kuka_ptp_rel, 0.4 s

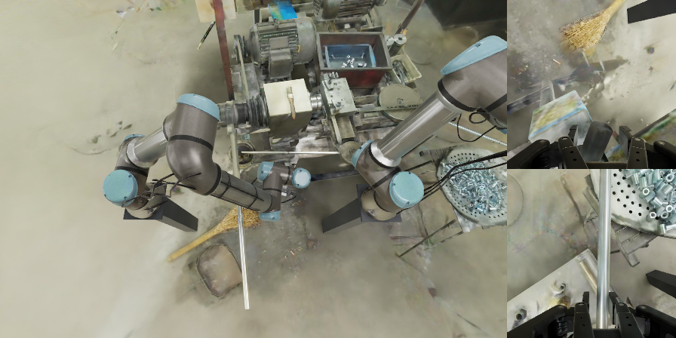R joints 35 -73 118 -135 -90 -121, 395 -833 826, 0 0 -100, -91 41 0, 26. L joints -6 -44 99 -128 -70 -83, 171 -77 671, 37 24 -89, 20 92 33, 56. Camera -237 12 1846, 34 2 -94, 1 -100 -2

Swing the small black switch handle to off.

R: PTP_REL {A1 0.01, A2 0.07, A3 -0.02, A4 0.05, A5 -0.01, A6 -0.06}
R: GRIP(25.9)
L: PTP_REL {A1 -0.32, A2 1.69, A3 -3.93, A4 2.36, A5 -0.09, A6 -0.33}
L: GRIP(55.5)
